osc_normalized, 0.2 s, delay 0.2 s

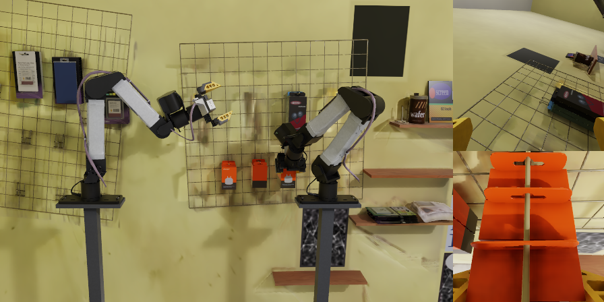R 233 -306 243, 75 0 -66, 1 -100 2, 55. L 112 -43 530, 11 -91 40, -22 -42 -88, 93. Camera -1370 -4 667, 98 -4 -21, -3 -100 1

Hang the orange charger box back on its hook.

[0.003, 0.003, 0.005, -0.007, 0.012, 0.001, 0.05, 0.000, 0.000, 0.000, 0.000, 0.000, 0.000, -1.00]
